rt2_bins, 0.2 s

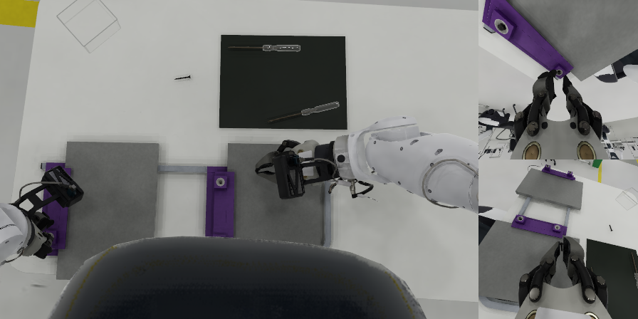R 341 -23 100, -15 88 -45, 95 26 17, 5. L 184 358 72, 0 -1 -100, -64 -77 1, 11. Camera 183 0 1062, 18 2 -98, 10 -100 0

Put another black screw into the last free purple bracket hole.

0 121 139 125 135 158 117 254 128 128 128 128 128 128 233
